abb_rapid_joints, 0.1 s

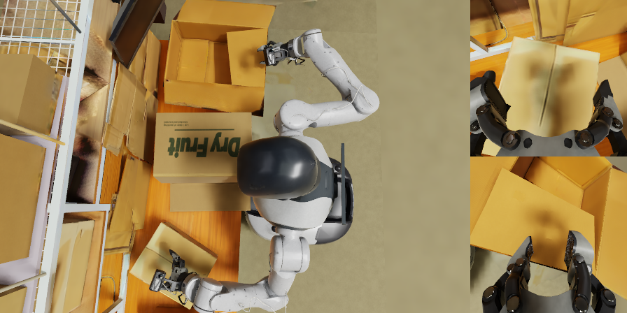R joints 16 78 -2 -118 -53 -57 -3, 115 -578 256, 83 -2 -55, 26 -87 42, 48. L joints 79 -52 -111 -124 36 -5 -76, 460 344 271, 78 -23 -58, -27 -96 1, 121. Camera 192 98 1485, 1 -17 -99, -100 -5 0
T_ROB_R: MoveAbsJ [15.6,77.9,-1.6,-117.9,-53.1,-57.1,-3.5], vmax, fine, tool0;
T_ROB_R: g_MoveTo 47.7;
T_ROB_L: MoveAbsJ [78.8,-52.2,-110.7,-124.0,36.0,-4.7,-76.0], vmax, fine, tool0;
T_ROB_L: g_MoveTo 120.6;

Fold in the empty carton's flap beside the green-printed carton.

T_ROB_R: MoveAbsJ [11.9,80.5,-8.3,-111.1,-82.8,-47.4,-39.3], vmax, fine, tool0;
T_ROB_R: g_MoveTo 62.7;
